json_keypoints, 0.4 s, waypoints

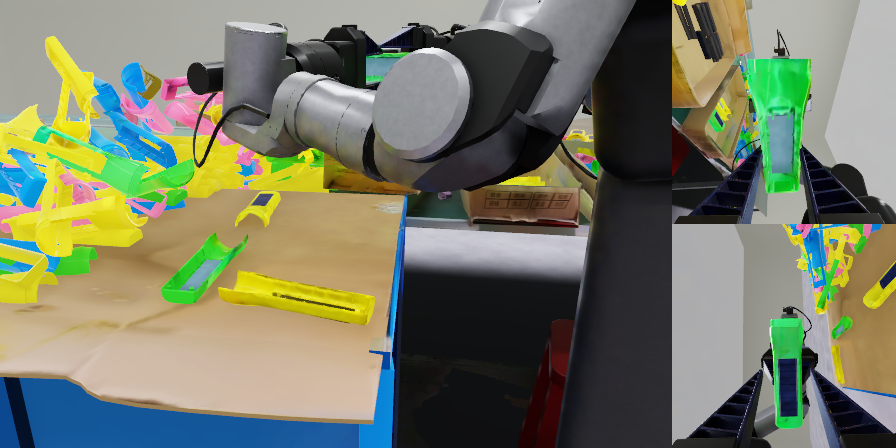R 348 -146 238, 42 91 0, 0 0 -100, 55. L 327 -83 236, -9 -100 5, 1 5 100, 42. Camera 25 683 261, 42 -85 -32, -90 -44 0
{"right": {"points": [297.3, -254.4, 238.8, 347.7, -145.3, 275.9, 347.9, -145.7, 201.0]}, "left": {"points": [337.2, 36.9, 230.3, 327.2, -81.1, 266.7, 326.7, -84.0, 205.2]}}

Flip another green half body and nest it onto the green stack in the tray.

{"right": {"points": [301.3, -210.8, 237.0, 351.6, -101.6, 274.3, 351.8, -102.1, 198.6]}, "left": {"points": [337.1, 36.7, 230.2, 327.0, -81.6, 258.5, 326.6, -83.8, 213.6]}}
